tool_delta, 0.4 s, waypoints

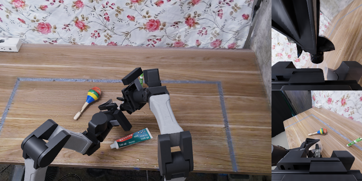R -33 992 733, -68 60 41, 60 14 79, 27. L -100 1062 784, 44 11 89, 50 79 -34, 56. Camera 1166, 0 77 64, 100 0 0

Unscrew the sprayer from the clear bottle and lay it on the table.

R495500486497496407473 L501496500502500499460
